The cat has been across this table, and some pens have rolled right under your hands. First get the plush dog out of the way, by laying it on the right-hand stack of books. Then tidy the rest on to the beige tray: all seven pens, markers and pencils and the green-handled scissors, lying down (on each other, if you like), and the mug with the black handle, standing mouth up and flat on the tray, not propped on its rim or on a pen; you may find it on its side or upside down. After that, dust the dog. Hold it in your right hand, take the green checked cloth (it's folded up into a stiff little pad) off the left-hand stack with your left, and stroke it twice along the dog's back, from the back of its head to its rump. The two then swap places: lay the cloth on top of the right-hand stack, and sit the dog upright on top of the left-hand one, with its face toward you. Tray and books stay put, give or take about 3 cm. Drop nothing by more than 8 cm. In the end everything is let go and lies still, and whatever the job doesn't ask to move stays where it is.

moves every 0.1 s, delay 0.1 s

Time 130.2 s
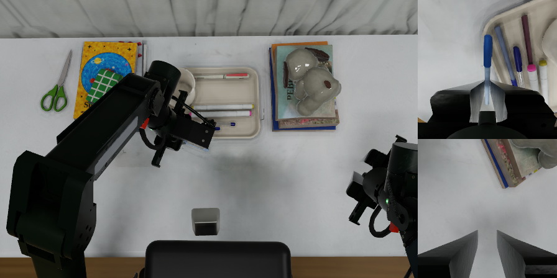C575 R571678285502590544544460580021 L483702307528595489535501594008

L549496543496479495493
L541498538495481495493
L536499532495483496493
L525508519495489496493
L517517509496493497493
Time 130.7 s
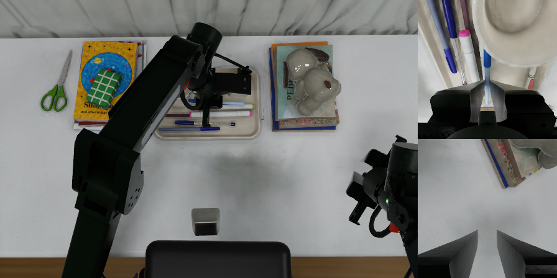C575 R571678285502590544544460580021 L502704329533595498506500600008

L510517501496497497493
L507513498497499497493
L507504498499500496514
L506500497499501496513
L505499496498501497509
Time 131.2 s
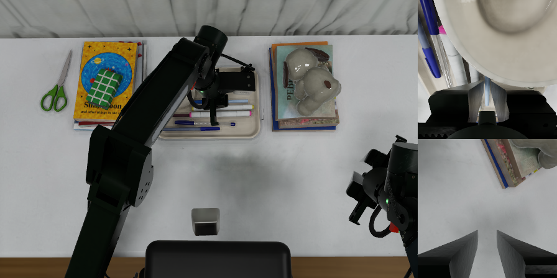C575 R571678285502590544544460580021 L504710332533594498501502600015

L505498495498501497500
L505497495498501497500
L505498495498501497500
L505498495497501497500
L505497495497501497500
L505498495498501497500
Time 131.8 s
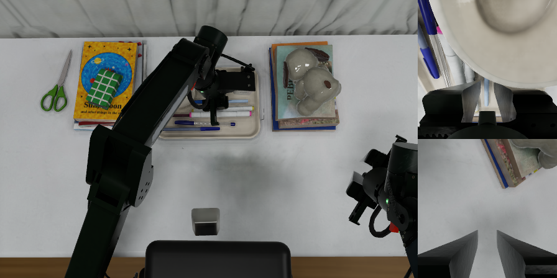C575 R571678285502590544544460580021 L504711332533594498501501600019

L505497495498501497500
L505498495498501497500
L505498495498501497500
L505497495498501497500
L505498495497501497500
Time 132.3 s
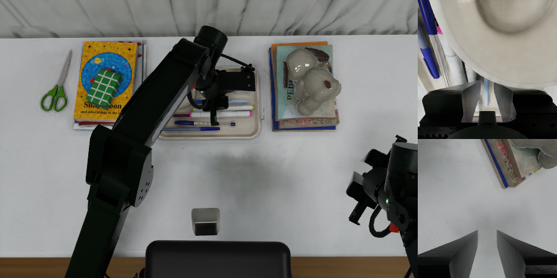C575 R571678285502590544544460580021 L504711332533594498501501600019

L505498495497501497500
L505497495498501497500
L505497495498501497500
L504498494498501497500
L505498494497501497500
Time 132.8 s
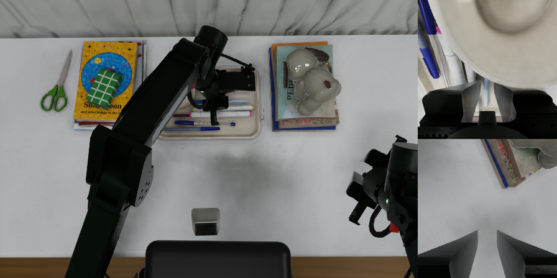C575 R571678285502590544544460580021 L504711332533594499501501600019

L505498495497501497500
L505497495497501497500
L505497495498501497500
L505497495498501497500
L505498495498501497500
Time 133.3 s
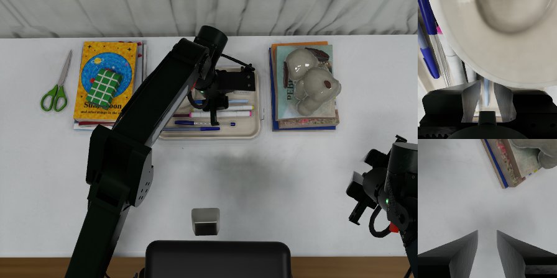C575 R571678285502590544544460580021 L504711332533594498501501600019

L505498494497501497500
L505498495497501497500
L505497495498501497500
L502482495498501497500
L498467494498501497500
L487453489497495498526
L477447486496488499526
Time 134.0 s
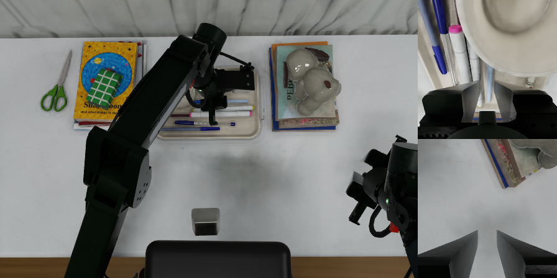C575 R571678285502590544544460580021 L502705330532595497500503600025

L465450483495482501514
L458455481493479502500
L449465487494477502500
L443475493494476501500
L439488499495477501500
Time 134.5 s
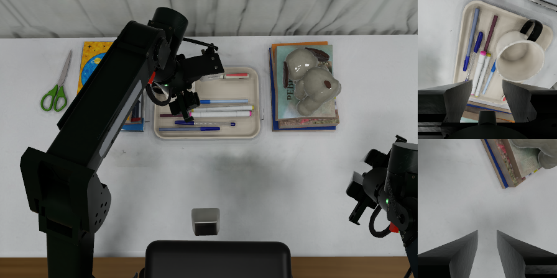C575 R571678285502590544544460580021 L481685325526596502470506595045

L438494502496477500500
L439497504497478500500
L441496506498479500500
L441496507499479500500
L441495506499479499500
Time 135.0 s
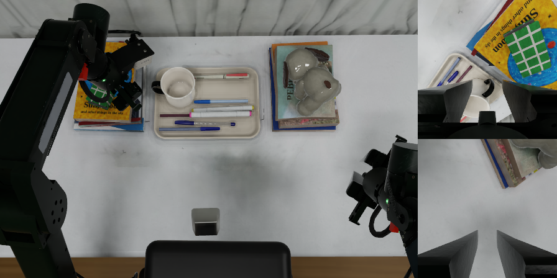C575 R571678285502590544544460580021 L448684326519598506436508576045

L441497507499479499500
L441499509500478499500
L445511512499477499500
L449520516500477499500
L461529520501479498500
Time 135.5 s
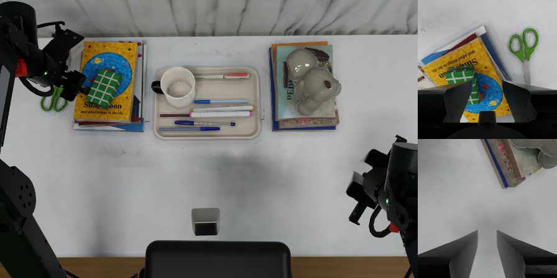C575 R571678285502590544544460580021 L416687330511599510412505547045

L471532523502481498500
L481528522502485498500
L486523519502487498500
L491514514502491498500
L495509510502494497500
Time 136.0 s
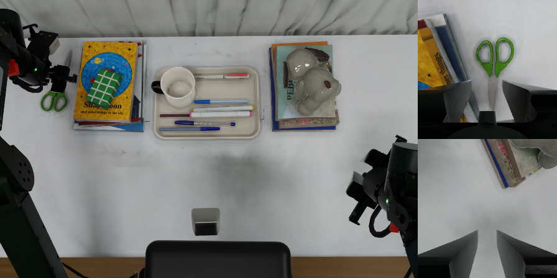C575 R571678285502590544544460580021 L402702338506599513403503522045

L500502506502497497500
L503499504502499497500
L504497503502500497500
L505497502502500497500
L505498501501500497500
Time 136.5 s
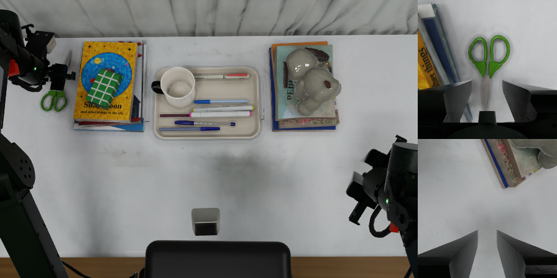C575 R571678285502590544544460580021 L400704339505599514402502518045

L505496502501500497500
L504495502501501497500
L505496502501501497500
L505497501501501497500
L505498501501501497500
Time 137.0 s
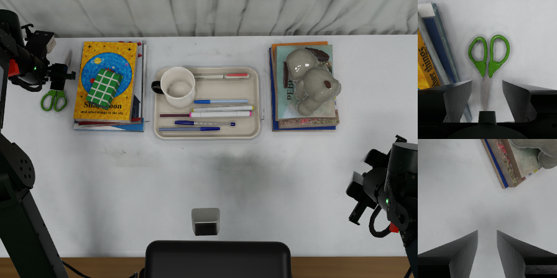C575 R571678285502590544544460580021 L400704339505599514402502518045

L505498501501501497500
L505498501501500497500
L505498501501500497500
L505497501501501497500
L505497501501501497500
L505497501501501497500
L505497502501501497500
L505497502501501497500
L505497501501500497500
L505497501501500497500
L505498501501501497500
L505498501501501497500
L505497501501501497500
L505497501501501497500
L505497501501501497500
L507507505502500496500
L509516509503500496500
L510518509502501496500
L510515506501501496500
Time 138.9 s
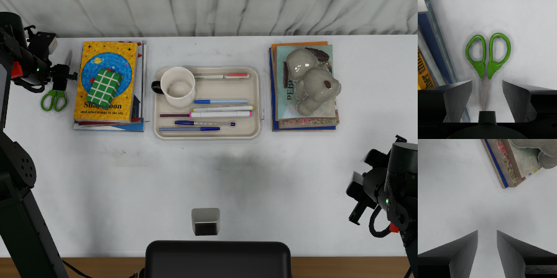C575 R571678285502590544544460580021 L400708341504599515402502517045

L508506504502501496460
L506499504503501496460
L506499503501501496470
L506499501501501496480
L506499501501501496480
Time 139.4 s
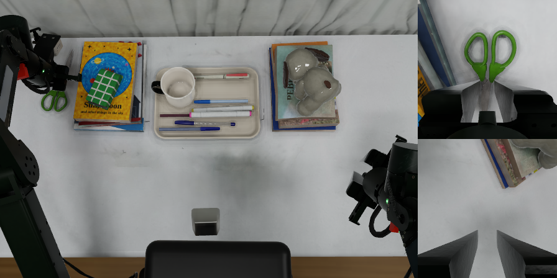C575 R571678285502590544544460580021 L401711342505599516402502518021

L505499501501500497480
L506499500500500496490
L506499500500501496490
L506499500501501496490
L506499501501501497490
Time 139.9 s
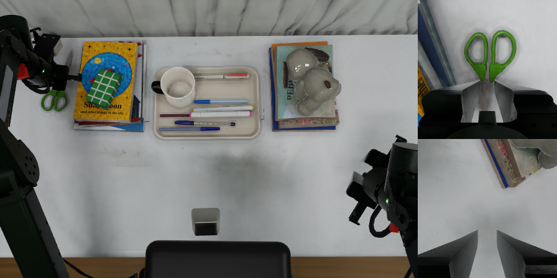C575 R571678285502590544544460580021 L401711342505599516402502518020

L506499501501501497490
L505499500500501496490
L506499501500501496490
L506499500500501496490
L506499500501500497490
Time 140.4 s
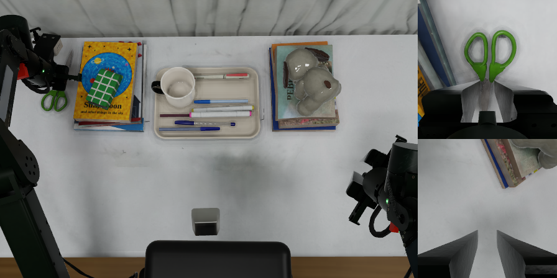C575 R571678285502590544544460580021 L401711342505599516402502518020

L506499500501500497490
L505499501501501497490
L506499501500501496490
L506499500500501496490
L506499500501501496490
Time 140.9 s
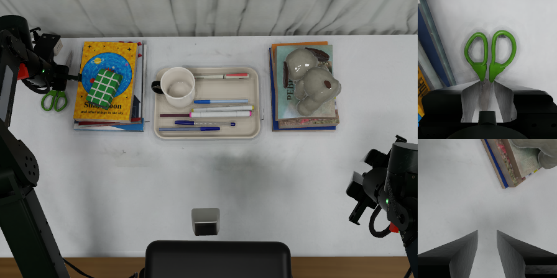C575 R571678285502590544544460580021 L401711342505599516402502518020

L506499501501501497490
L506499501501501496490
L505499500500501496490
L506499500500501496490
L506499500501500496490
L506499501501500496490
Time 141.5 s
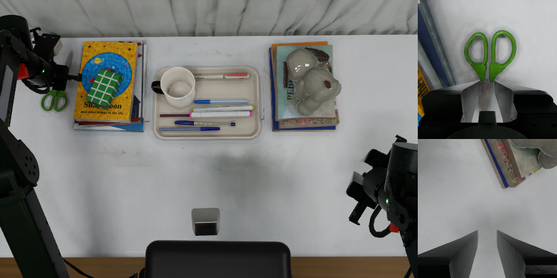C575 R571678285502590544544460580021 L401711342505599516402502518020

L506499501501501496490
L506499500500501496490
L506499500500501496490
L506483498500501496490
L507468496501501497490
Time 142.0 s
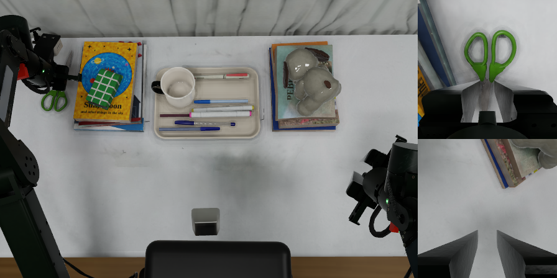C575 R571678285502590544544460580021 L401711342505599516402502518020

L518455486501509497490
L527449479501516498490
L542454471499523498490
L550460467499526497490
L559470470499528497490
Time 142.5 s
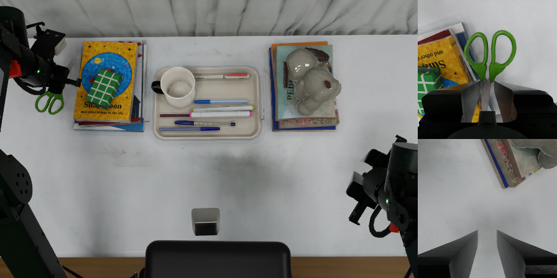C575 R571678285502590544544460580021 L411692332506599513407502536020

L564478475500528496490
L570488479500527496490
L572492481500526496490
L572493483501526495490
L571493482501525495490
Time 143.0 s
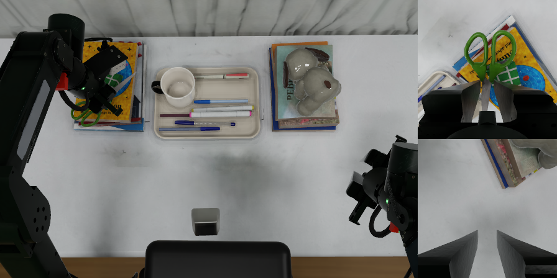C575 R571678285502590544544460580021 L440686322510599506430502571020

L570493482501525494490
L571493481500525494490
L572495482500526494490
L572497483500527494490
L568509491499526494490
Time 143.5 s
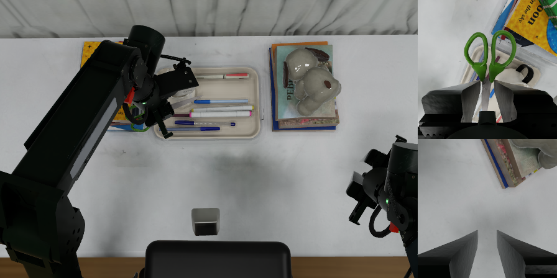C575 R571678285502590544544460580021 L472685316513599503465502593020

L563518498499524494490
L550523504499521494490
L541523507499520494490
L528523505499513494490
L519524500498507495490
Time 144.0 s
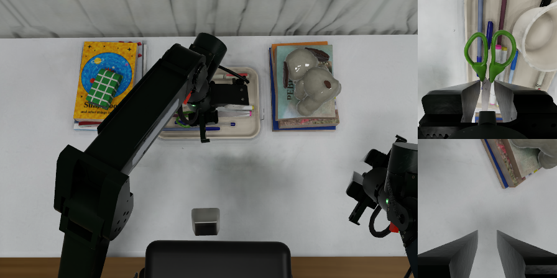C575 R571678285502590544544460580021 L495696318516599499498502600020

L513518498498503495490
L510514497498502495490
L508505496498501495514
L508500496498501495513
L507497496498501496510
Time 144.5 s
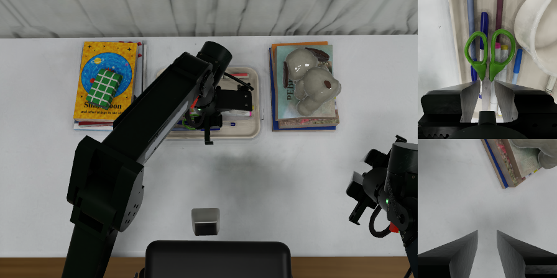C575 R571678285502590544544460580021 L497705319516599499501501600026

L507497495498501496500
L507497495497501496500
L507497495497501496500
L507497495498501496500
L507497494497501496500
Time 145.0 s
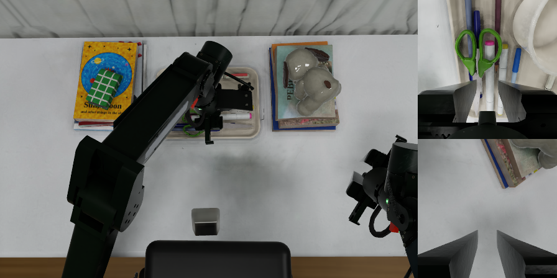C575 R571678285502590544544460580021 L497705320517599499501501600032

L506497494497501496500
L507496495498501496500
L507496495498501496500
L507496495498501496500
L506496495498501496500
L506496496498501496500
L507495496498501496500
L507495496498501496500
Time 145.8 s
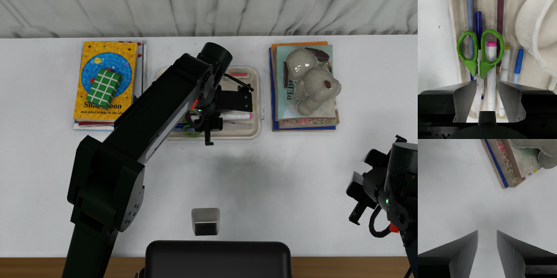C575 R571678285502590544544460580021 L497705319516599499501501600032

L507495496498501496500
L507495496498501496500
L507495497498501496500
L505496497498501496500
L503497498
L502498498
L502498498
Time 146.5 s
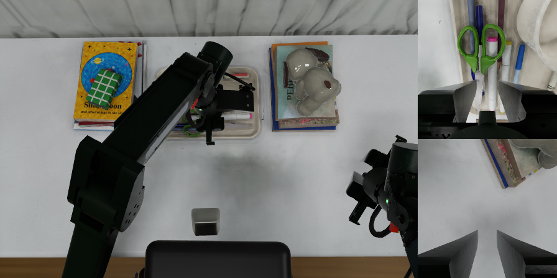C575 R571678285502590544544460580021 L498704319519598497502502600032

L502498498
L501498498
L501498498
L501498498
R496498517504502511540 L500483498
R492496534508504522540 L498468498
R488491549511505532540 L489453501504491498540
R485489555512506536529 L481448502507483497540
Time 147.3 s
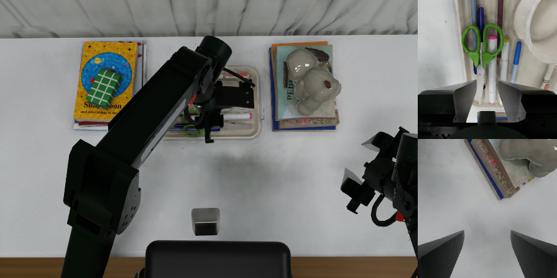C575 R569678293488587548554465577061 L498697318520598498501502600039

R484488555511505538516 L467451505510474496530
R485487554510504538505 L458457507512470494511
R488488546508503533500 L447472509513467491500
R489490538506502528500 L440483512515465489500
R492491526504501520500 L437493513515467487500
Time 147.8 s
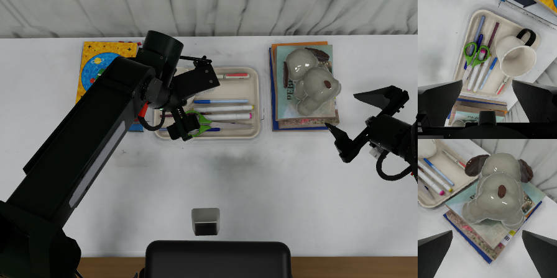C575 R563674316450562560572491569083 L478678318524594523459488590076

R494493519502501514500 L438495514515470486500
R497495510501501508500 L440497514515471482500
R498497504501500504500 L441498514516472480500
R499498501 L448505513515476480500
L455510512514479481500
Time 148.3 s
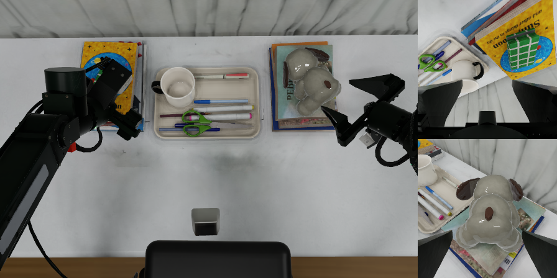C575 R562672322443553563574500567083 L446680321525580554418488556076

L469515510511484484500
L478516510510488486500
L487513508508492490500
L491507507507494493500
L496500506505497496500
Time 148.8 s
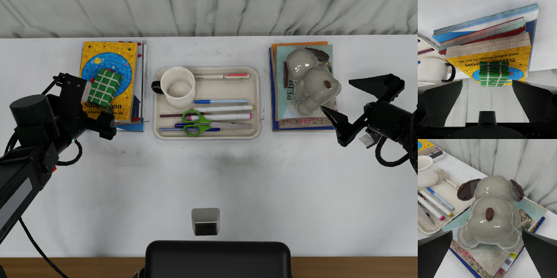C575 R562672322442552562574501568083 L433689322526567569406501535076

L498497504503499498500
L500497502
L500497502
L500497502
L500498502
L500498502
L500497502
L500498502
L500498502
L500497502
L500498502
L500498502
L500497502
L500498502
L500498502
L500497502
L500497502
L500498502
L500498502
L500497502
L500497502
L500498502
L500498502
L500497502
R494505507 L502504509
R488511514 L504510516
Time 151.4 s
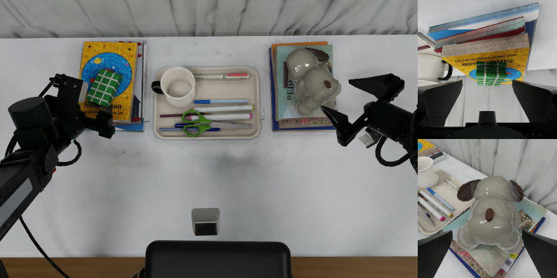C575 R562672323442552563574502568083 L432690324527565571406502533076

R485514518 L506511520503499500500
R486513518 L504509521503499501500
R491510514 L502506517503499501500
R493507511 L501504513503499501500
R497504506 L500500508502499501460
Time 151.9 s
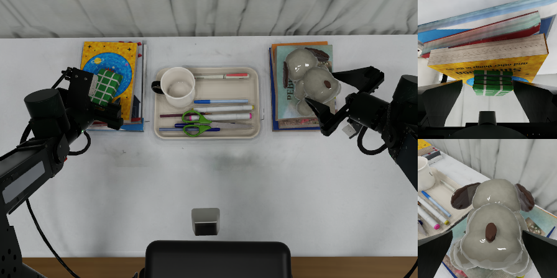C575 R555678329441552562573502568083 L435696330527565571406502534076

R499502503 L499497506502499501460
R501501501499501500460 L499497504502499500460
R501501501499501500460 L499498503501499500460
R500502499499501500460 L499498503501499500460
R500502499499501500460 L499498502501499500460
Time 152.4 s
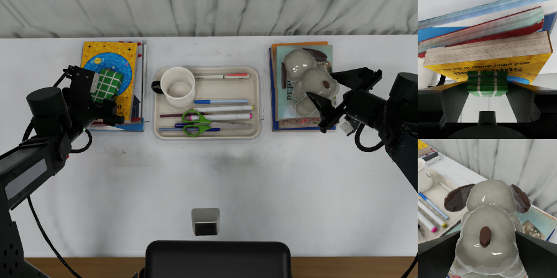C575 R555678331441551563574502567060 L435696331527564572406501534050

R500502499499500499460 L499498502
R500502499499500499460 L499498502
R500502499 L499498502
L499498502
L499498502
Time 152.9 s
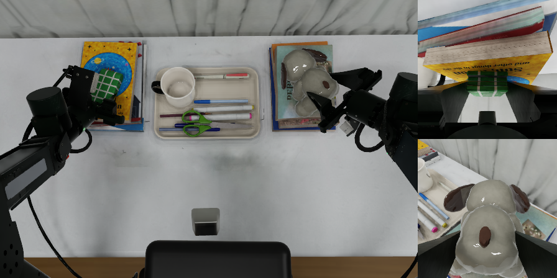C575 R555678331441552563574503567060 L435696331527564572406502533050

L499498502
L500499502
hold
hold
hold
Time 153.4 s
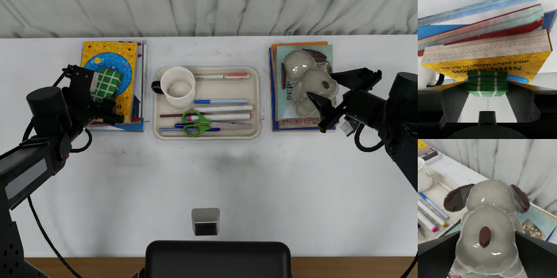C575 R555679331442552562574502567060 L435696332526564572406501533050

hold
R499488497 L501485499
R497474494 L502470497
R479476488500493498490 L508466490497509506490
R462484483499486497490 L514472482492518512490
R447497475497480497490 L522479470487529516490
R443501473498478497490 L527480463485535517490
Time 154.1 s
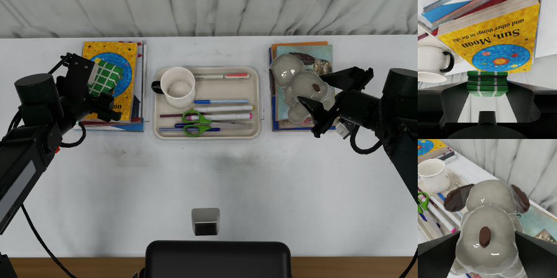C575 R545673325438557554567503575060 L438683329529569566411494545050

R440502473500476499490 L529480459486540514490
R440501473501476500490 L530479457486542512490
R440501473501476502490 L530478457488543508490
R440502473501476504490 L531477456489544505490
R445502475502478505490 L529480457490543501490
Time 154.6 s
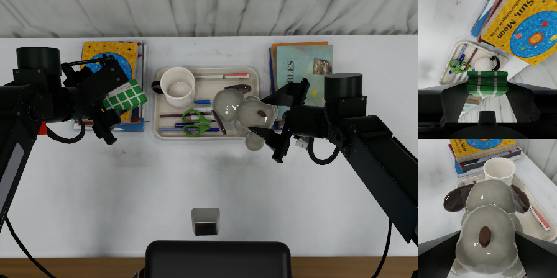C575 R516675310424560526535503594060 L451670315542586530456491589050

R450501478502480506490 L528479458491542497490
R459499483502484506490 L524487466492533496490
R466498486502487506490 L522494472494524495490
R476497490502491506490 L517504482496513496490
R482496494503494505490 L513508489497505497490
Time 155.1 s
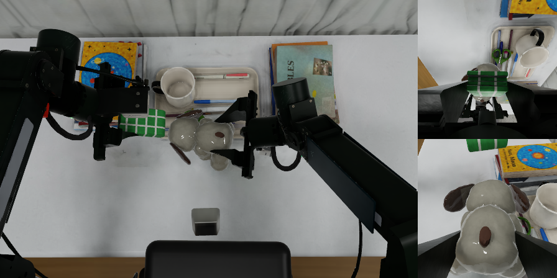C575 R496678300417556505508504600060 L462664303550587499505499600050

R490495498502496504490 L508506494497501498490
R495496499501498503490 L505501495498501498490
R497496500501499503490 L503499495498500498490
R498496501 L502499495497500498490
R498496500 L502499494497500498490
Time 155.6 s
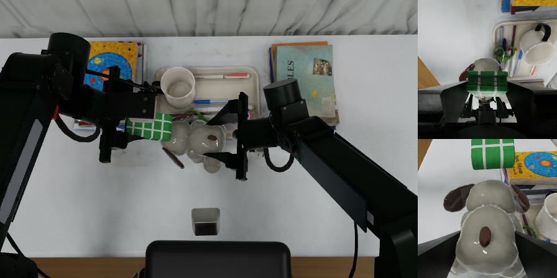C575 R493678299416554503505502600060 L464666303550587497508498600050

R498496499 L502499494497500498490
R498496500 L502499494497500498490
R498496500 L502499494497500498490
R498496500 L502499494497500498490
R498496499 L502499495498500498490
R498496500 L501499497
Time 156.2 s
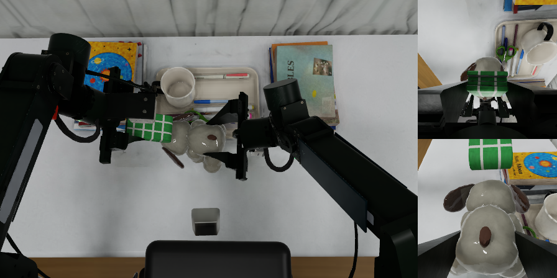C575 R493678299416554503505502600060 L465666302551586496508500600050

R499497500 L501499498
R499497500 L500499498
R499497500
R499498500
R499498500
R499497500 L501499499
R499497500
R499498500
R499498500
R499498500
R499497500
R499497500
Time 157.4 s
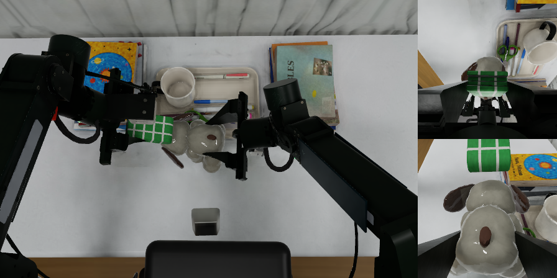C575 R493677299415553503504502600060 L465666301552586495508501600050

hold
hold
L500502499
L500505498499499500490
L499505499
L500506500499499500490
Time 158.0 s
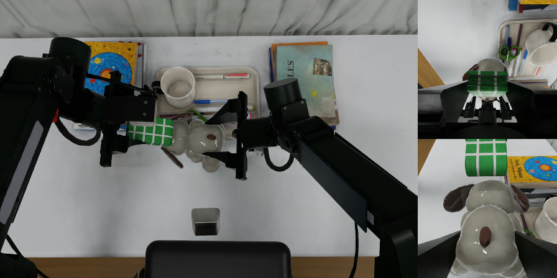C575 R493677299415552502504502600059 L465667300552585494508502600050

L499506500
L499506501499498500490
L499507501
L500508501
L499507501
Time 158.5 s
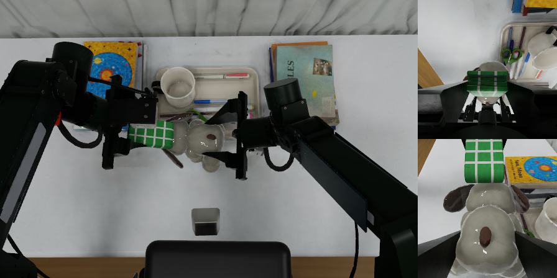C575 R493677299414552502504502600059 L465670300552585494506504600050

L500506502
L500507502
L500500500
L500500500
hold
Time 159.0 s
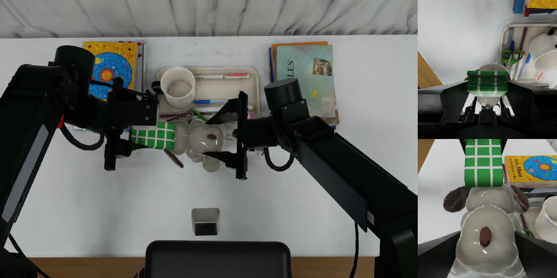C575 R493677299415552503504502600059 L465671299553585494506503600050

hold
hold
L503505502500500502490
L507508503500500504490
L513507502500500507490
L517505501500500508490
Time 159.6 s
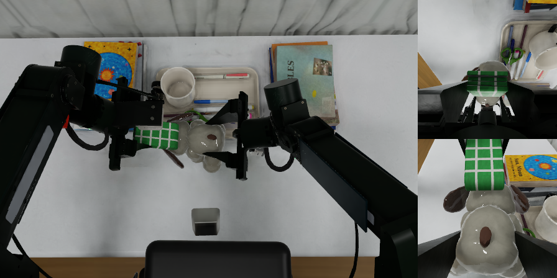C575 R493677299415553503504502600059 L468672300551586494506503600050

R498498500 L518503501500499509490
R498498500 L517502502500499509490
L517500503500499509490
L520497502500499507490
R497498499 L524497499500499505490
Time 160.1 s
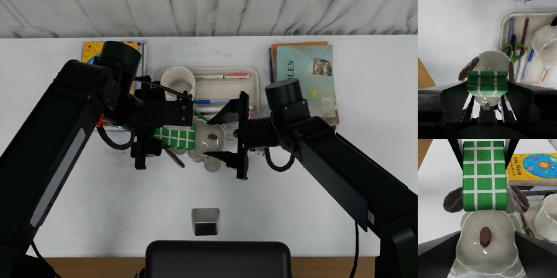C575 R494678300415553503505502600059 L476671300539592494506504600050

R497496498 L527496499500500504490
R496495498 L527498499499501505490
R497495498 L523501499499500507490
R497495499 L520502499499499507490
R498496500 L519504500500499508490
